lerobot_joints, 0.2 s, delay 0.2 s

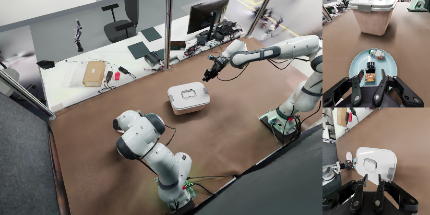R joints 31 7 7 -117 37 143 16, 487 -64 283, 5 55 -84, -7 -83 -55, 36. L joints 34 24 -25 -135 -54 141 141, 481 470 41, 7 -65 -76, -99 -11 0, 60. Camera -68 648 1243, 45 -25 -86, -49 -87 0
{"right_j1.pos": 30.8, "right_j2.pos": 7.3, "right_j3.pos": 7.2, "right_j4.pos": -116.8, "right_j5.pos": 37.1, "right_j6.pos": 143.1, "right_j7.pos": 16.4, "right_grip.pos": 42, "left_j1.pos": 34.3, "left_j2.pos": 23.6, "left_j3.pos": -25.3, "left_j4.pos": -134.9, "left_j5.pos": -54.5, "left_j6.pos": 141.1, "left_j7.pos": 141.2, "left_grip.pos": 71}

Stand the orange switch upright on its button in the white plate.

{"right_j1.pos": 30.8, "right_j2.pos": 7.3, "right_j3.pos": 7.2, "right_j4.pos": -116.8, "right_j5.pos": 37.1, "right_j6.pos": 143.1, "right_j7.pos": 16.4, "right_grip.pos": 43, "left_j1.pos": 33.0, "left_j2.pos": 27.9, "left_j3.pos": -25.4, "left_j4.pos": -132.8, "left_j5.pos": -55.0, "left_j6.pos": 144.3, "left_j7.pos": 142.1, "left_grip.pos": 71}
